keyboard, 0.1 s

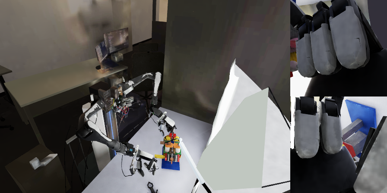R 20 993 660, 20 95 -23, -98 20 -2, 52, tips 32 112 77, 35 35 82, 22 77 10, 38 76 -3, 52 74 -17. L 172 998 1003, -18 53 -83, 98 15 -11, 30, tips 32 -97 75, 33 -40 76, 21 -71 12, 35 -70 -1, 51 -70 -13. Camera 1092, 0 53 85, 100 0 0

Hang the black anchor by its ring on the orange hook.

R> d2 f6 s1 k2 q2 j1 x2 L> z5
